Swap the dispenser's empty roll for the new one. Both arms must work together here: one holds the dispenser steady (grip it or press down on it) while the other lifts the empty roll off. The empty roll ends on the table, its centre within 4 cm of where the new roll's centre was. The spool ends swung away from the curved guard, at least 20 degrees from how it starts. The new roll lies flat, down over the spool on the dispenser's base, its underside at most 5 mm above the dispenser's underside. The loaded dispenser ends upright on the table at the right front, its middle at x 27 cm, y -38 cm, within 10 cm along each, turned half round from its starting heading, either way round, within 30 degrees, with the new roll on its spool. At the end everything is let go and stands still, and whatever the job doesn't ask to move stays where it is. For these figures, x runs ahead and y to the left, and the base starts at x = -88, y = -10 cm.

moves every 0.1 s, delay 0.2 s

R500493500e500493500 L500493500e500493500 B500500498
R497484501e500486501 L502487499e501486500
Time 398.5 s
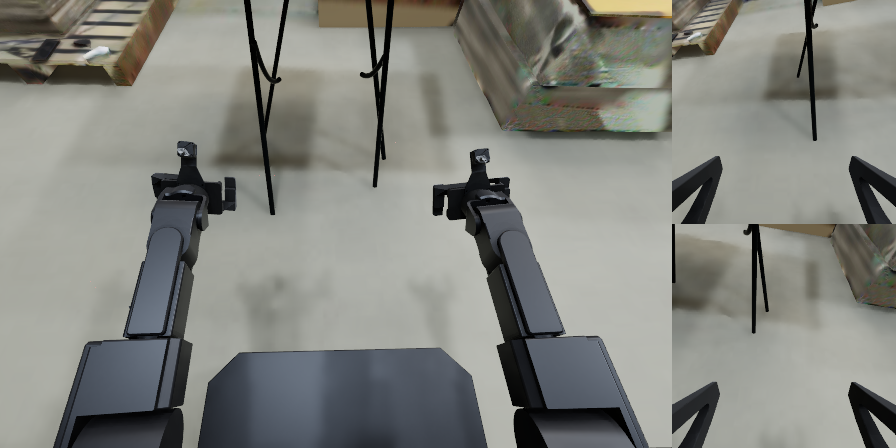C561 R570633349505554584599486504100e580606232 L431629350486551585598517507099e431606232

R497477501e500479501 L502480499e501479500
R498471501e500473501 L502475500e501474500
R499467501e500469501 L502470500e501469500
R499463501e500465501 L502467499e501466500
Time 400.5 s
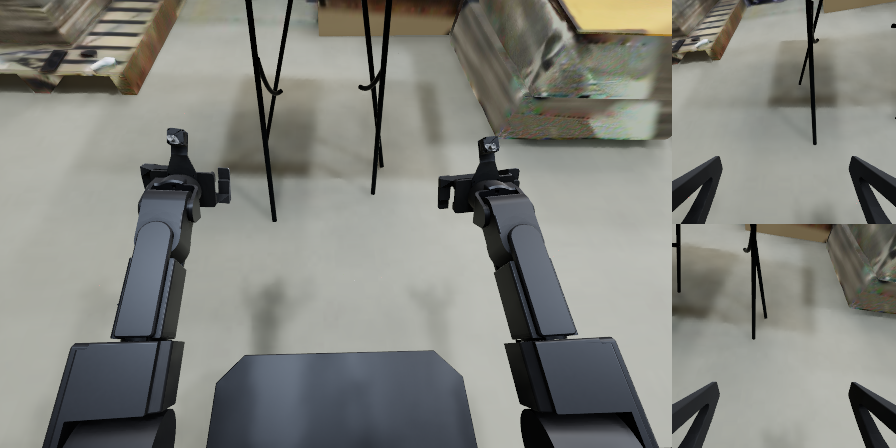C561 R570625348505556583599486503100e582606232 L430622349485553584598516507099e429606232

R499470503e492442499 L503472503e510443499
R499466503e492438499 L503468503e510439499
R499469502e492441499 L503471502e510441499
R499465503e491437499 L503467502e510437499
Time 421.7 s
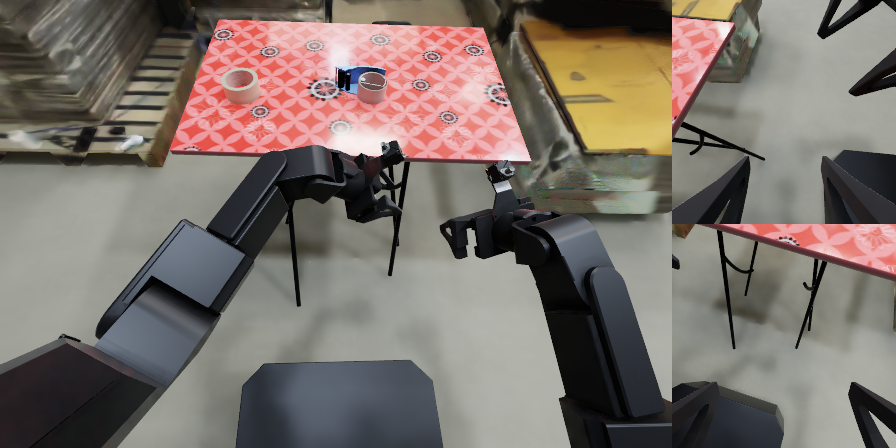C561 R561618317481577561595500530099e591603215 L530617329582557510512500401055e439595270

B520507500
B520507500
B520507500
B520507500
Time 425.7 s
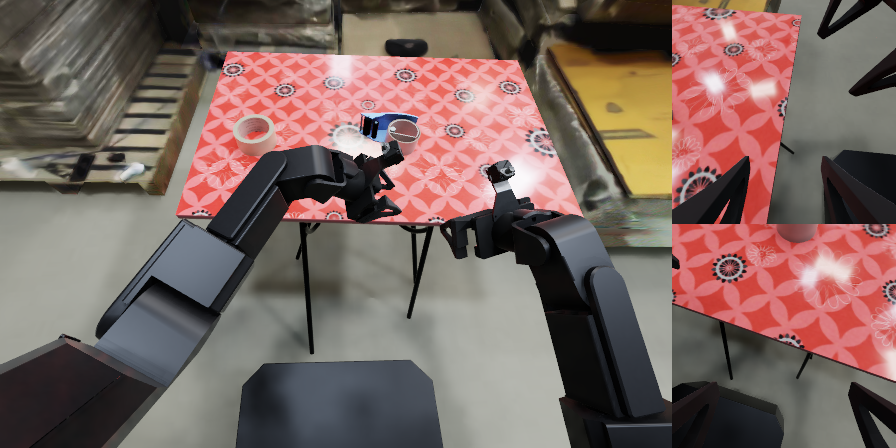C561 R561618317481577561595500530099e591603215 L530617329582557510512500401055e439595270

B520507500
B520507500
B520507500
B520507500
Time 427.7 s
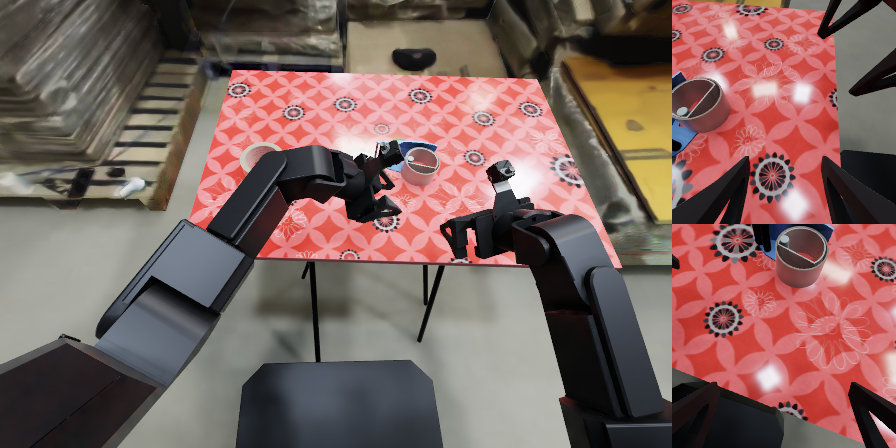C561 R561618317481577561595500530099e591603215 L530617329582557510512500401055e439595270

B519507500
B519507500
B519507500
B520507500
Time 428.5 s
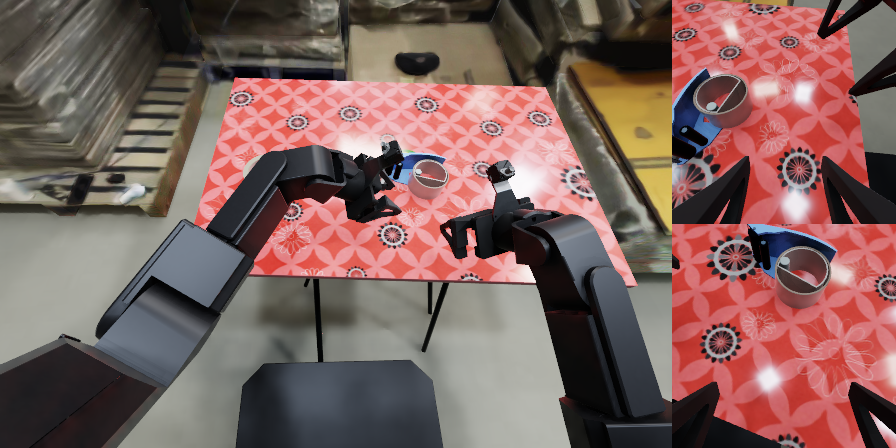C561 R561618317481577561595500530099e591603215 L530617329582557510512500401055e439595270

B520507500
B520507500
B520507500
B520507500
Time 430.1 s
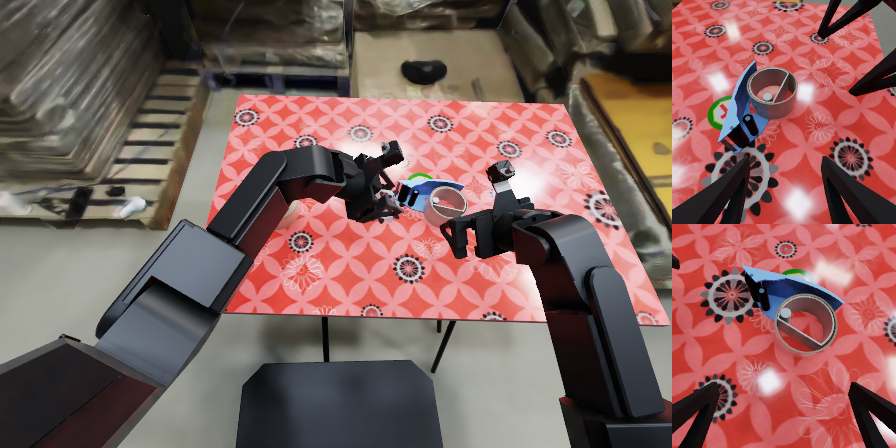C561 R561618317481577561595500530099e591603215 L530617329582557510512500401055e439595270

B520507500
B520507500
B520507500
B520507500
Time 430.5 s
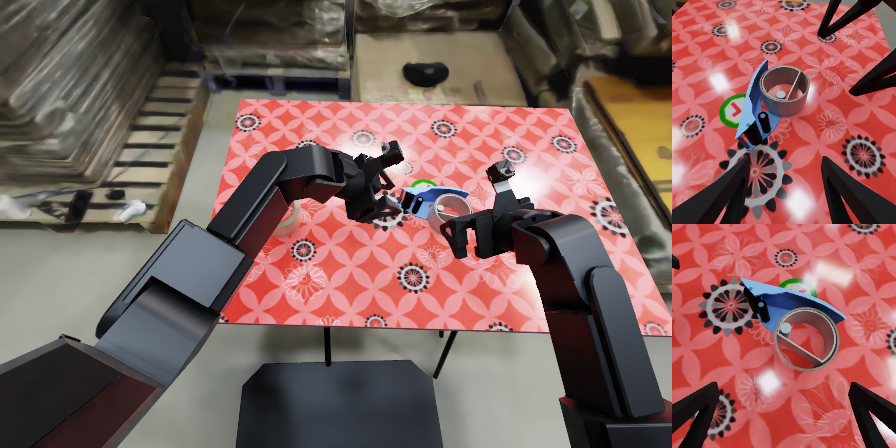C561 R561618317481577561595500530099e591603215 L530617329582557510512500401055e439595270

B519507500
B519507500
B519507500
B520507500
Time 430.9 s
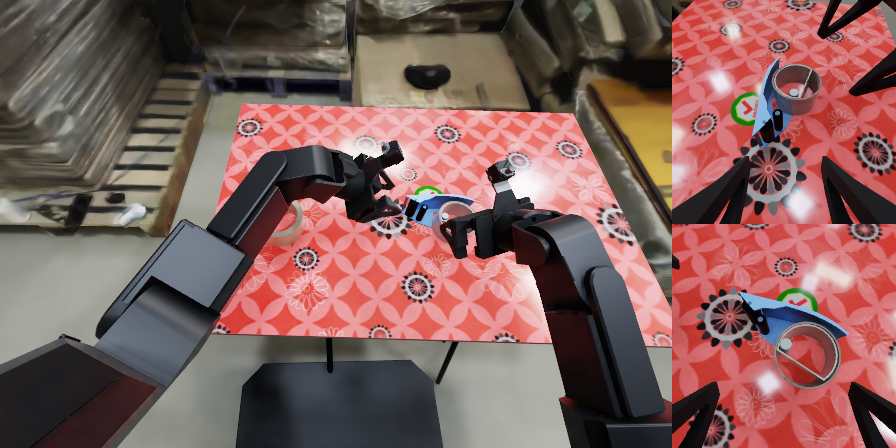C561 R561618317481577561595500530099e591603215 L530617329582557510512500401055e439595270

B520507500
B520507500
B520507500
B515506500
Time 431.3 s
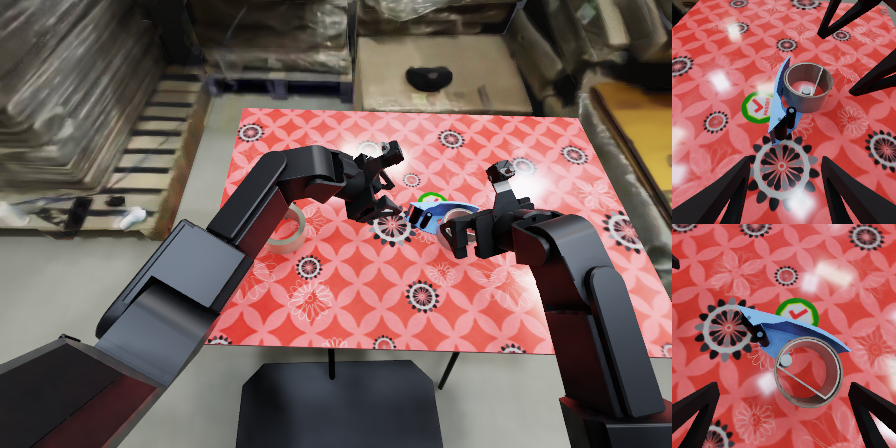C561 R561618317481577561595500530099e591603215 L530617329582557510512500401055e439595270

B510504500
B506503500
hold
hold
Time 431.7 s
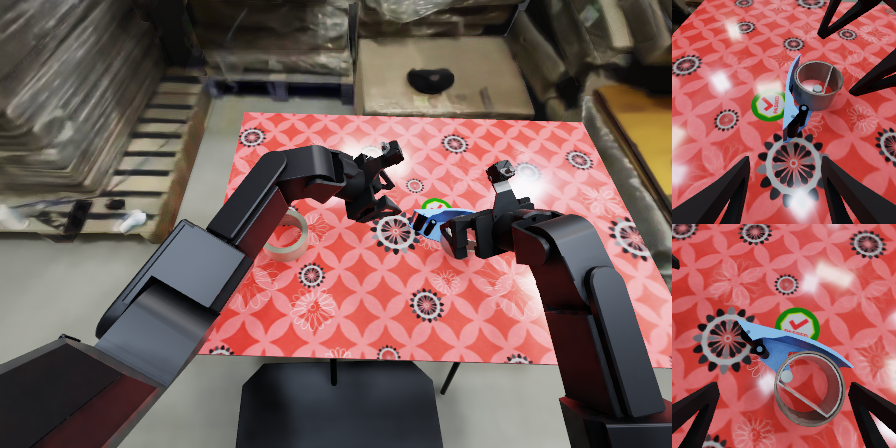C561 R561618317481577561595500530099e591603215 L530617329582557510512500401055e439595270

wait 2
R505504498 L506503499499501500500
R510509496499502500500 L512507499499503500500
R518516491498504500500 L521511498500505500500
R523522490498505500500 L526511499500506500500
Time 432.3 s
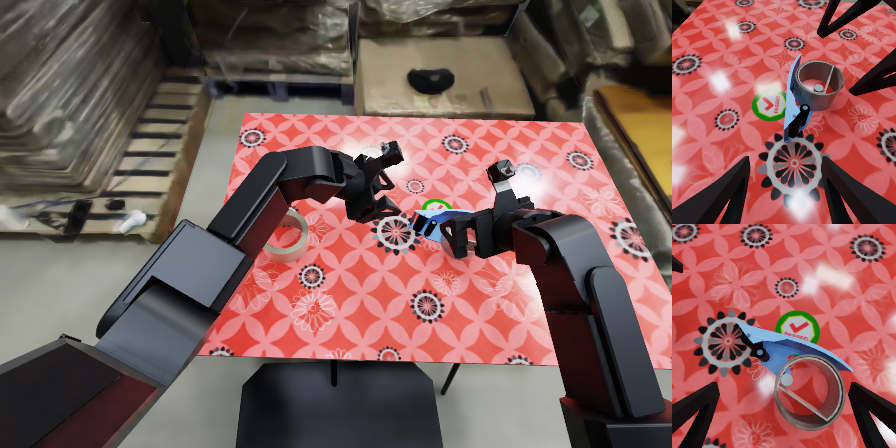C561 R562618317481576562595500530099e592602214 L531619328582557508511499401055e440595271

R522522490497505499500 L523509499500505500500
R518518492497504500500 L517509500500504501500
R510510495 L508505500
R507506496 L503501502
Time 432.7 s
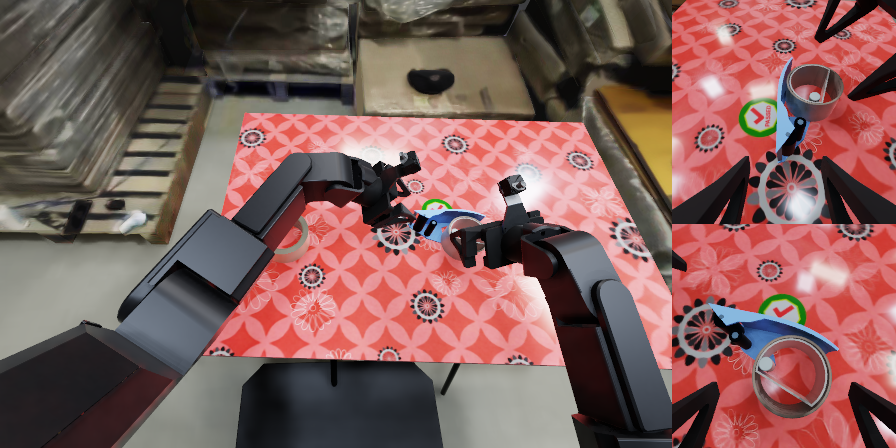C561 R568624315484576562597500525099e593601210 L540623327583556503504499400055e445594275

R503503498 L502497502
R503503498 L502497502
R502512501 L504505502
R501521504 L506514502
R499524506 L510517499
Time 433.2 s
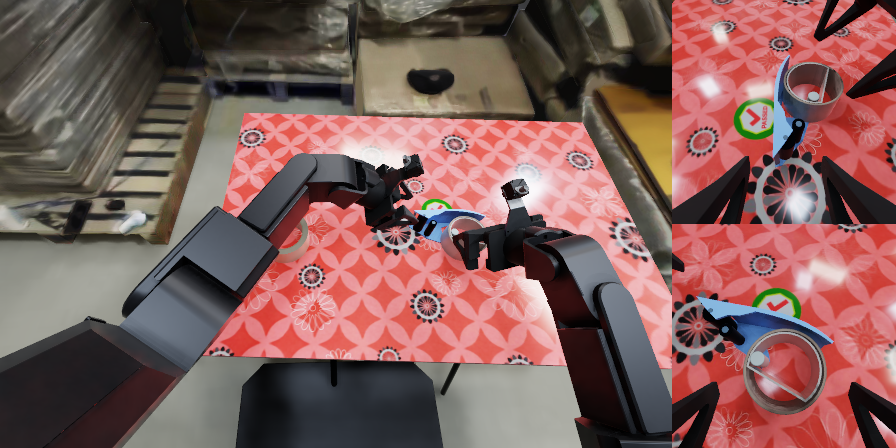C561 R569626315484576563597501524099e593601209 L540625328583556503503500400055e447593276

R497519508 L511514499
R493513509 L511509500
R493507509 L507505501
R493506508 L505504500e501493508
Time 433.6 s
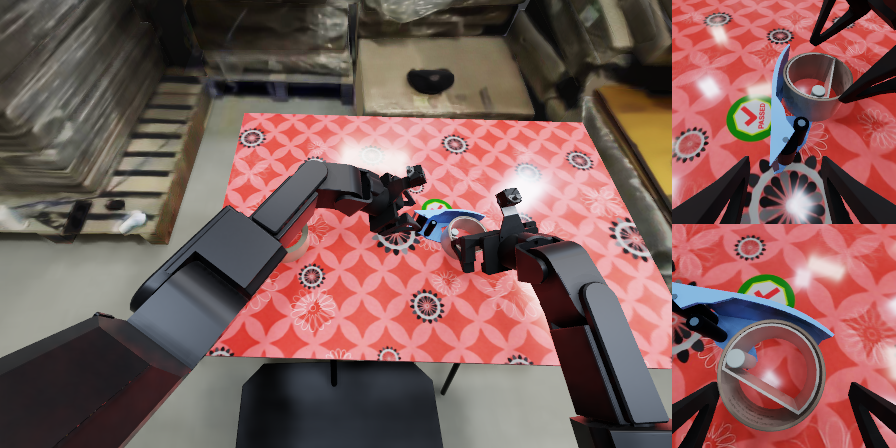C561 R571634316486578561597500523099e593601210 L544631328583556502503499400055e449592277

R493506507 L505504501e501493508
R492506508 L503505501
R491506507 L501506503
R491506507 L504505500
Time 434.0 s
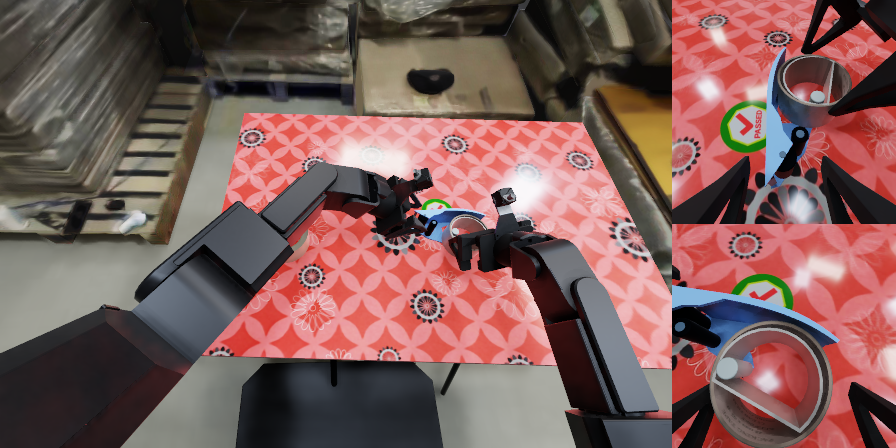C561 R572636318486578561597499523099e593601212 L546633328583556502503499400055e450591279

R490505507 L506503500
R490503506 L505500500
R490500505 L503499501
R491499504 L501498502
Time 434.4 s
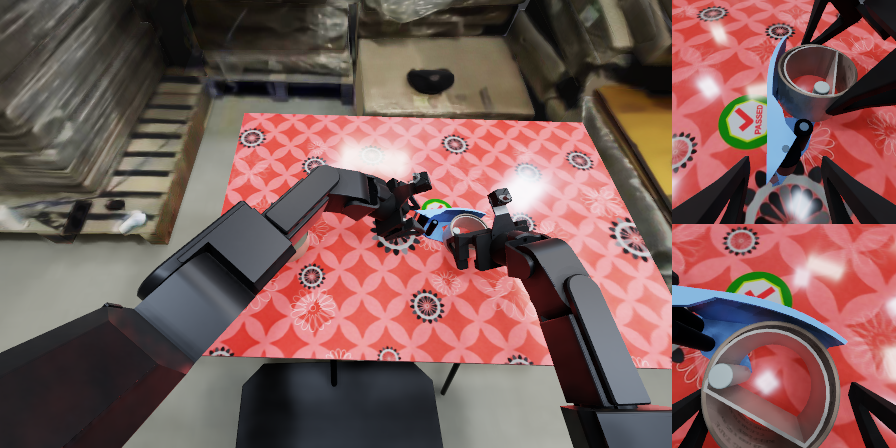C561 R571638319486578561597499523099e593602213 L547635327582557502503499400055e451591280

R491499504 L501498501
R491499503 L502498501
R491499503 L502498501
R493498503 L502498501
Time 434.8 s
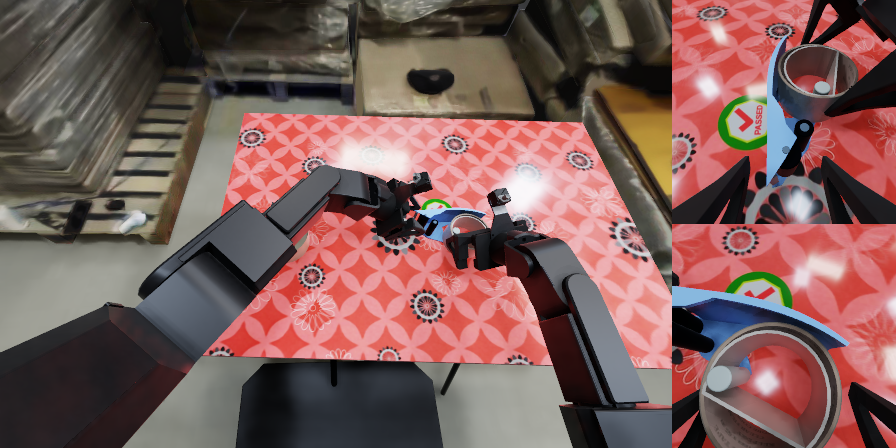C561 R571638320486578561597500523099e593602214 L546635327582557502503499400055e451590280

R496499502 L501498500
R498499501
hold
hold
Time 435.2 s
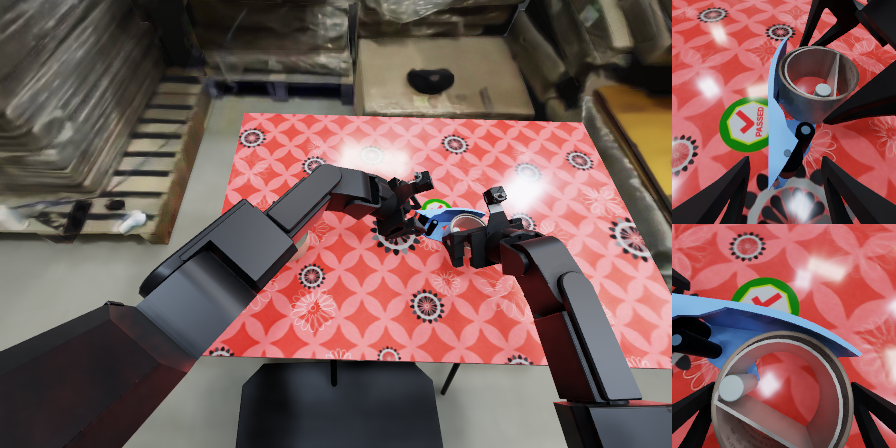C561 R569638320485578561597500523099e592602214 L547635328582557502503499400055e451590280

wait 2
R499500499
R498499499
R498499499500500500460 L500499500500500500460
R499499499501500500460 L500499500500500500460
R500499499500500499460 L500499500500500500460
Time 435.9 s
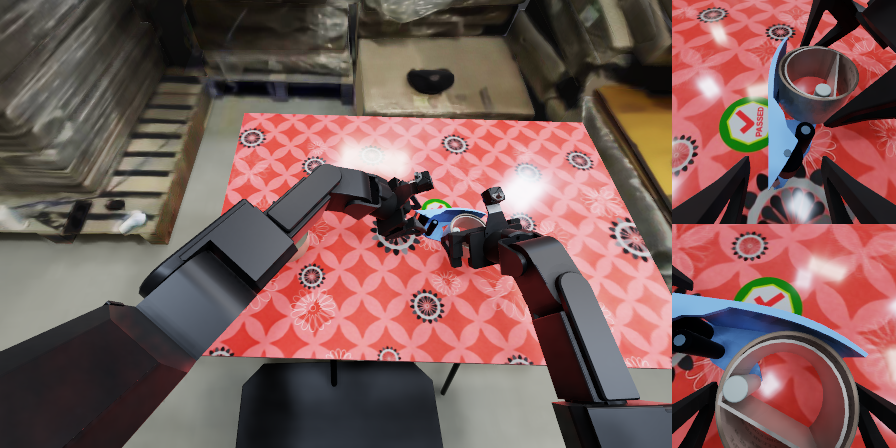C561 R569638320485578561597500524085e591602214 L547635328582557502503499400041e451590280

R500499499500500500460 L500499500500500500480
R499498499500500500460 L500499500500500500482
R500499499500500500460 L500499500500500500482
L500499500500500500482
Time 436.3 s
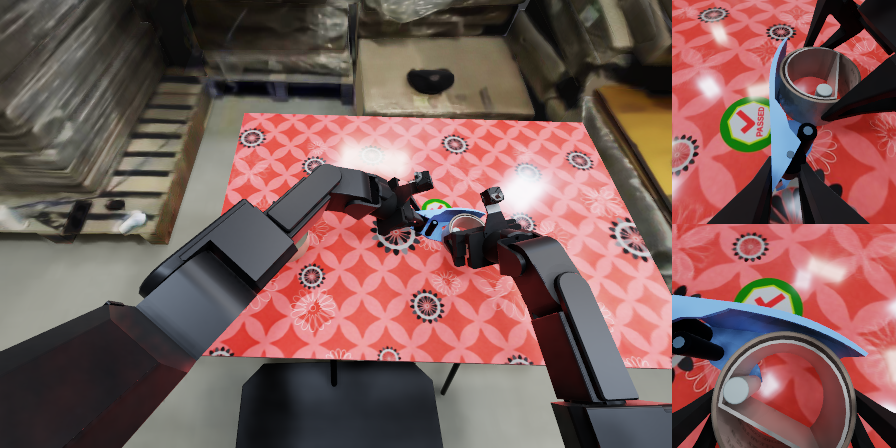C561 R569638320485577562597500524083e591603214 L547635328582557502503499400019e451590280

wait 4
R500499499500504500490
R500499498500507500490
R498499496500511500490
R500499494500515500490
R498499493500516501490
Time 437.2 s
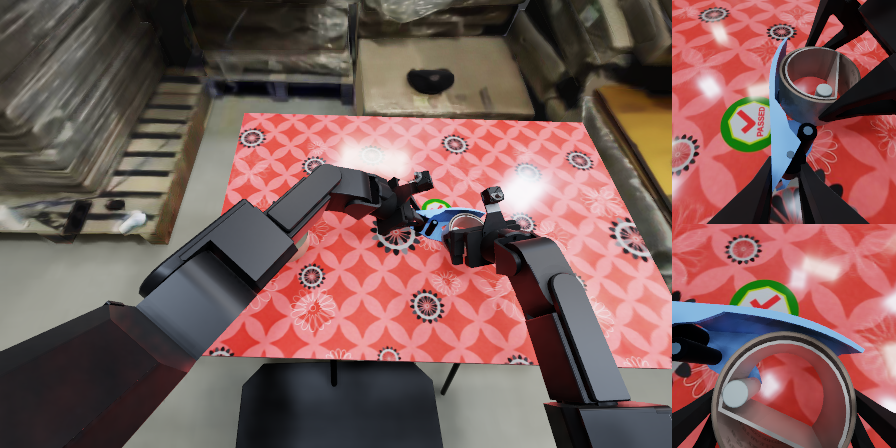C561 R569638321492577563599499514083e586604213 L547635328582557502503500400019e451590280

R498499493500517501490
R498499493500517501490
R497500492500517502490
R498500493500517502490 Le497495505
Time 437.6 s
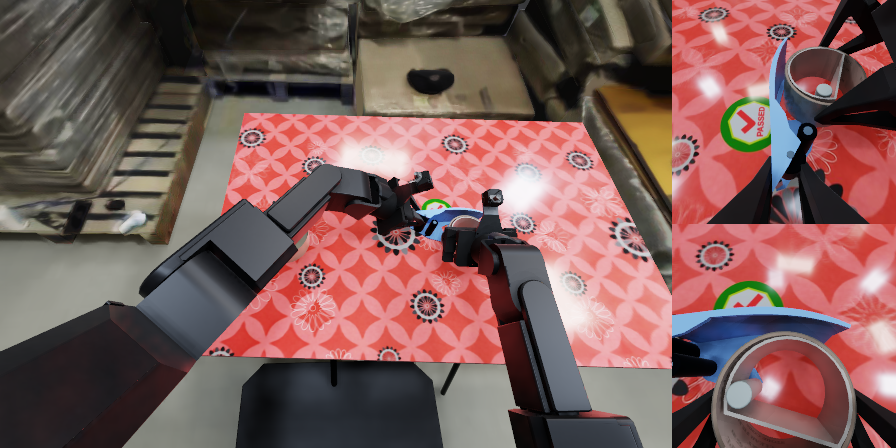C561 R568638319508577563599498489083e574607211 L547635328582557502503500400019e451590280

R497499493500517502490 Le496495505
R495499494499516501490 L498500500
R495499496500516501490e481501507 L498500501
R495500497500516502490e488501509 L498499502
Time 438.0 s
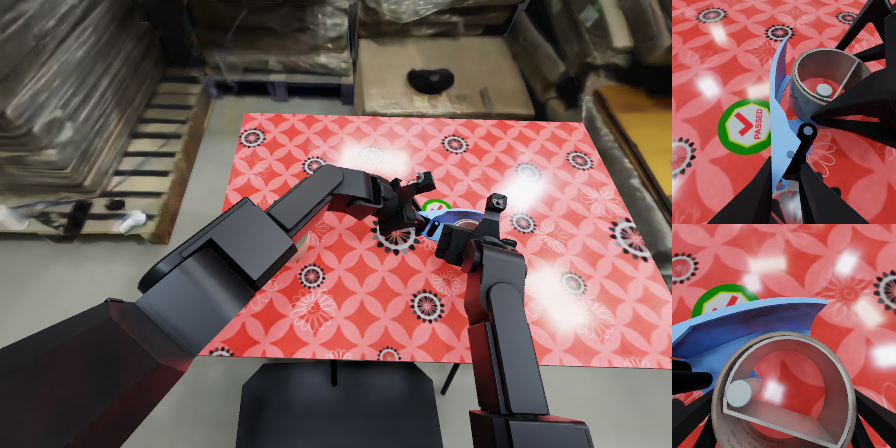C561 R569638316524577559594498465083e561609211 L548635327582557501502499400019e451589281

R495499500500513500490 L499499502
R495500501500511501490 L498500502
R495501501500508501490e499500511 L498500502
R499502502499502500490e519500508
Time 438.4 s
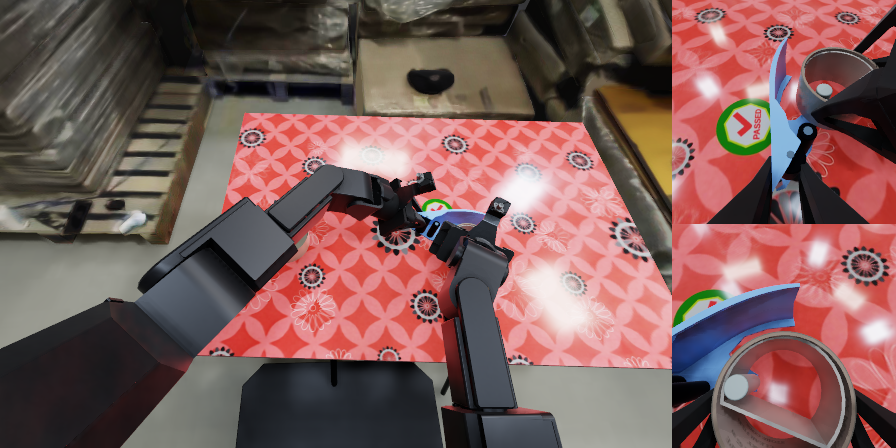C561 R567637314535577554584500445083e556610213 L548635327582557502502499400019e451589281

R500500506499493499490
R507499507500491498490
R508497507501491498490 L501499498e497495504
R508497505500492498490e533497502 L501499498e497495505
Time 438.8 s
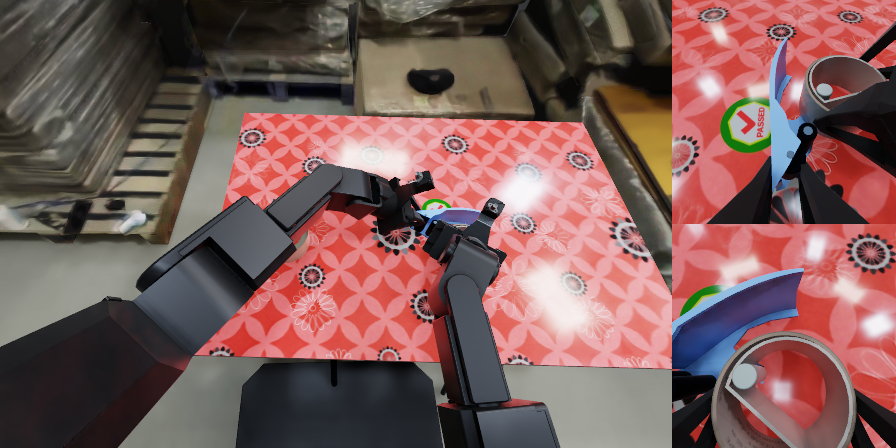C561 R566638315533578553585501447083e559610215 L547635328582557503504500400019e450589282

R507497503500493499490e531497502 L501500496
R508497503500495498490 L502500497
R506498501 L501500497
R505488501 L501499498
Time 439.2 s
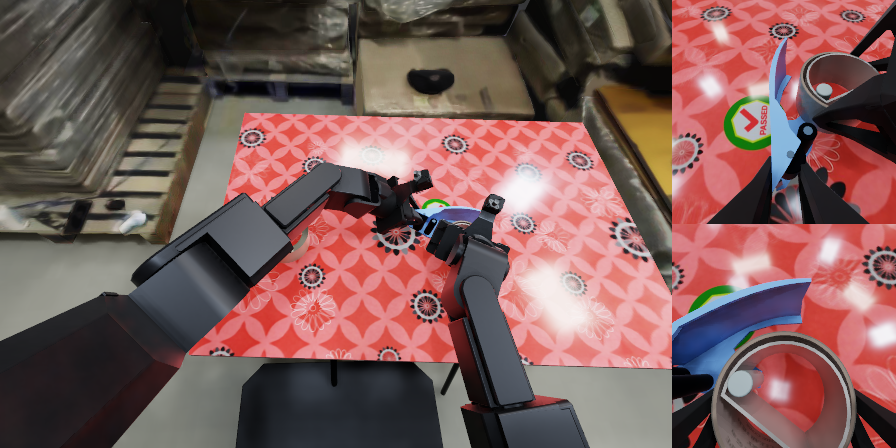C561 R567638316528578556589501455083e566609216 L546634329582557503503500400019e450588283

R505478501 L501499498
R506468503502500498490
R507464506504500498490
R506459507504499498490
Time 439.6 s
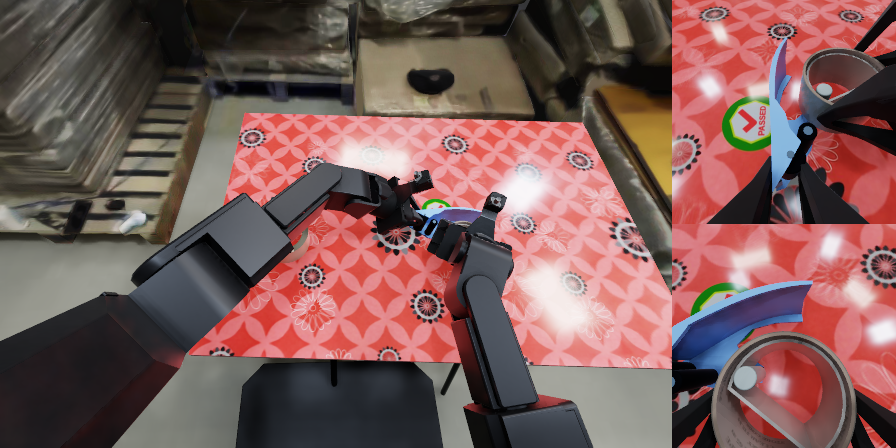C561 R566634315527580554589500455083e567609216 L547635328582557502503500400019e450588283

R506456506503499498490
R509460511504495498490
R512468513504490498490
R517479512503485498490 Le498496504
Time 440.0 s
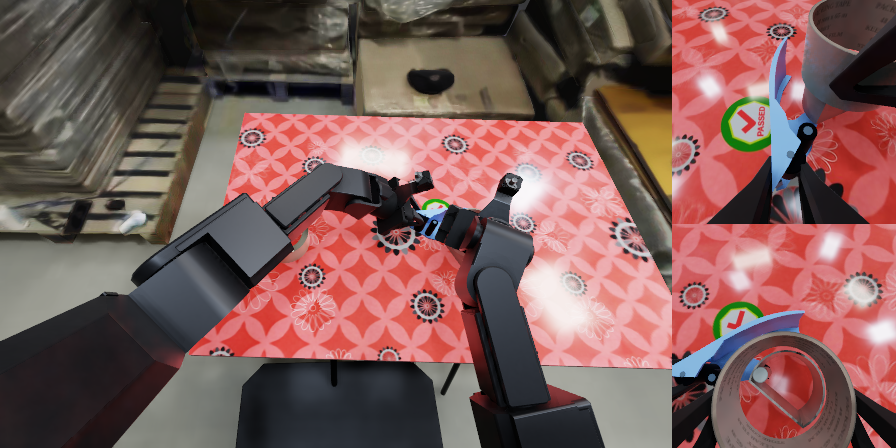C561 R566621317525579556591501458083e571609219 L547635328582557502503500400019e450588283

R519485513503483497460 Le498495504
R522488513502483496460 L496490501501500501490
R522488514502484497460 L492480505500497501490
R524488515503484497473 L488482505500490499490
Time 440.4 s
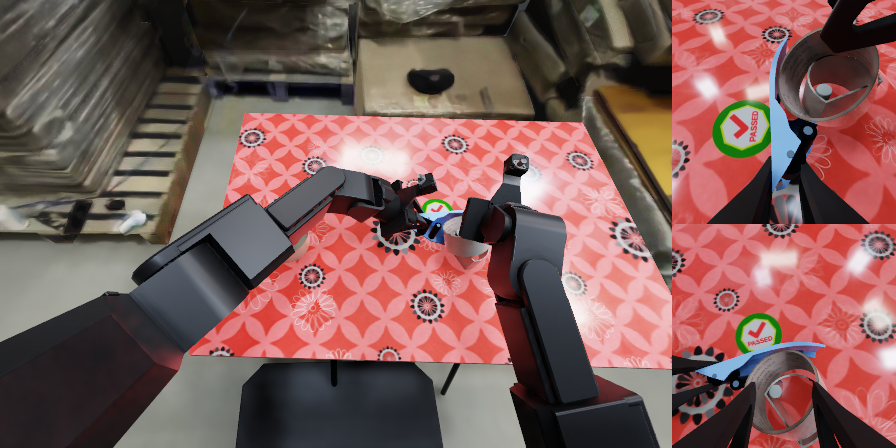C561 R567618321507579560599502485028e584605222 L548634326581558501502499400019e449588282

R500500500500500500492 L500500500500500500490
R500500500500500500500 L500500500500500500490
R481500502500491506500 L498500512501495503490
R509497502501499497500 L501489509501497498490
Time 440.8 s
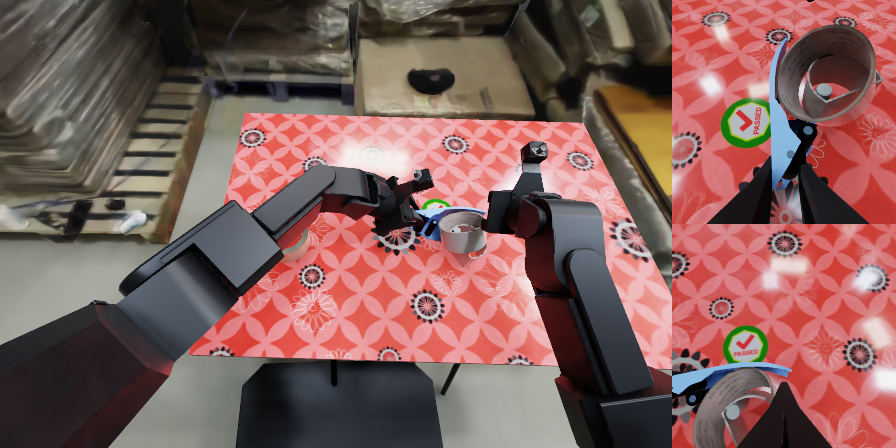C561 R566616323497578563600506498000e594602223 L545634326579561504506499400019e446589280

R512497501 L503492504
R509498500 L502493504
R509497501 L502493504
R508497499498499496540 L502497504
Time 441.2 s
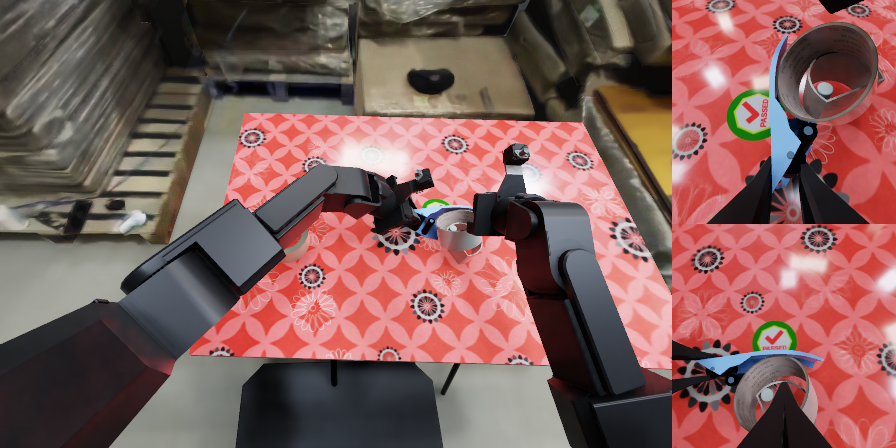C561 R566616323496578563600505500000e594602223 L544633328579561506508500400019e447589281

R507498497496497495540 L502502503
R502497495494494493540 L499504503
R498497494492491491540 L498505502
R494495494492489490540 L499504502
R496494494493491491540 L499504502
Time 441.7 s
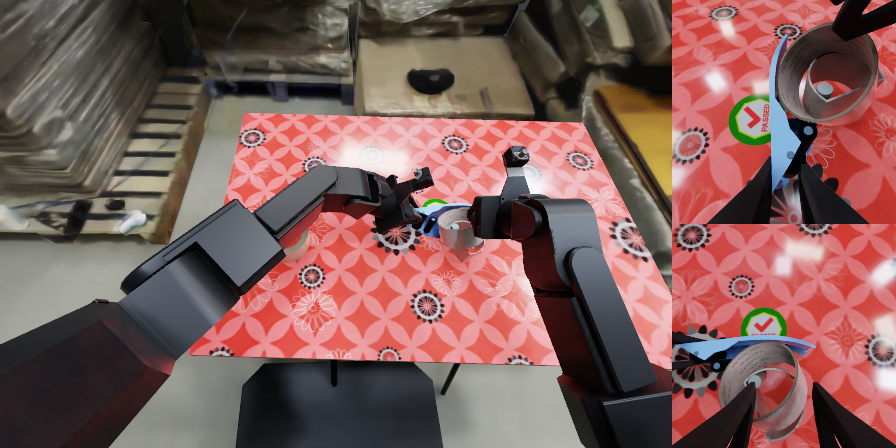C561 R568618320499584554600496507058e597600225 L545632328581559507508501400019e447589281

R496493497496493494526e518488515 L499503502
R496494497496494494512e519487515
R497495495494492493500
R495495497496493495500
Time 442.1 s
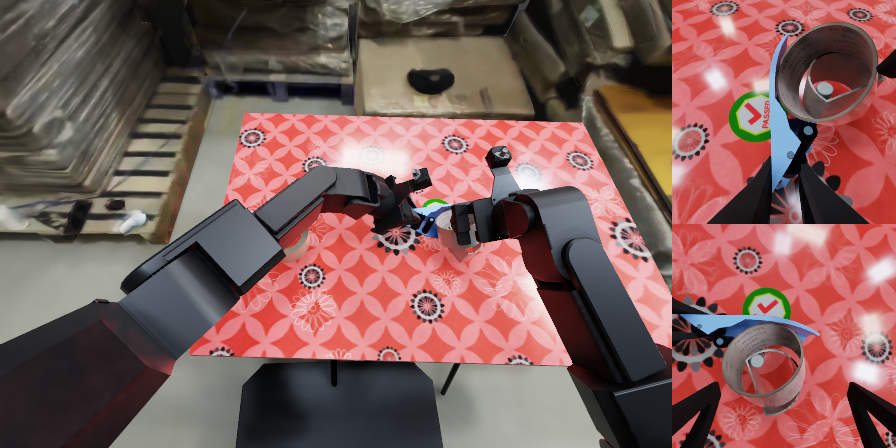C561 R567617317504589545598487517099e602597230 L545633328580559507509500400019e447589281

R495496497496494496500
R496497496496494496500e515487514
R497495500499496497500e514488512
R501495501500497497500
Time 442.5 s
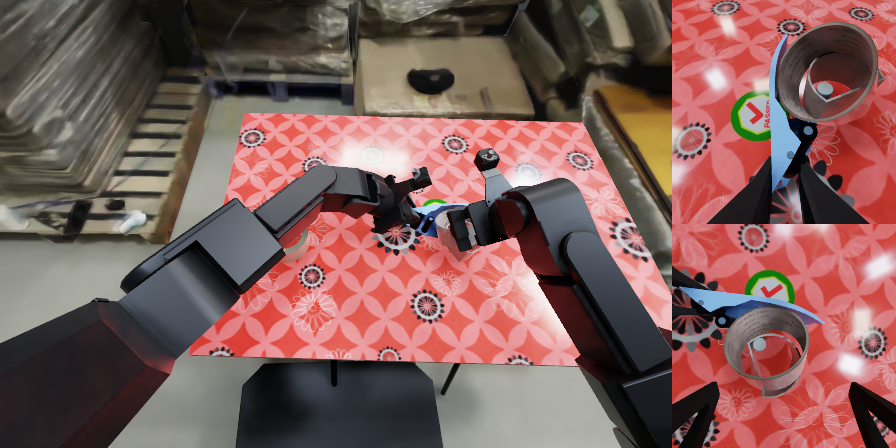C561 R565617315506592538595483525100e606595234 L544633329580560507509500400019e447589281

R497496501
R498497500
R499496501
R499496501
